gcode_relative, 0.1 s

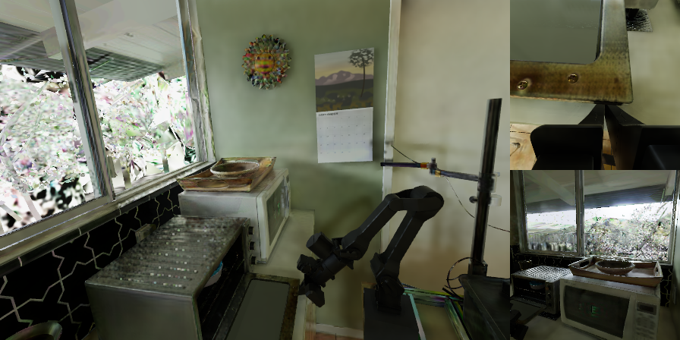R 272 51 27, 68 12 -72, 18 -98 0, 0. Camera 103 763 624, 38 -90 -22, -93 -37 -7

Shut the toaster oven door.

G91 G1 X0.3 Y0.1 Z3.5 A0.1 B-0.4 C0.1 S0.0
